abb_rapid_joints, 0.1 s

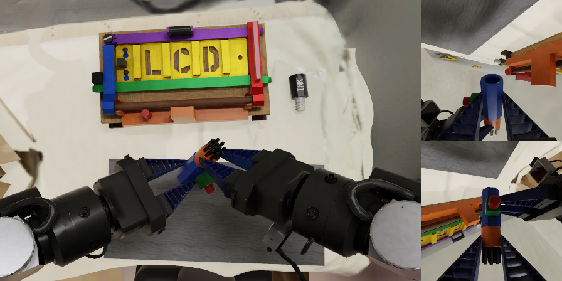R joints -78 -73 102 -130 -166 -17 40, 331 -15 180, 30 72 -62, -48 68 56, 30. L joints -45 70 -81 -123 152 -10 -2, 310 22 131, 36 -77 -54, 85 50 -15, 32. Camera 304 1 749, 10 -3 -100, 0 -100 3
T_ROB_R: MoveAbsJ [-78.4,-72.6,102.2,-130.0,-166.5,-16.8,40.2], vmax, fine, tool0;
T_ROB_R: g_MoveTo 29.8;
T_ROB_L: MoveAbsJ [-45.2,69.9,-81.3,-123.3,151.9,-10.2,-1.8], vmax, fine, tool0;
T_ROB_L: g_MoveTo 32.1;

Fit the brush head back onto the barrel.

T_ROB_R: MoveAbsJ [-84.2,-71.2,106.5,-133.7,-172.9,-23.5,40.9], vmax, fine, tool0;
T_ROB_R: g_MoveTo 0.0;
T_ROB_L: MoveAbsJ [-46.7,69.1,-85.4,-128.5,152.7,-22.1,0.4], vmax, fine, tool0;
T_ROB_L: g_MoveTo 0.0;
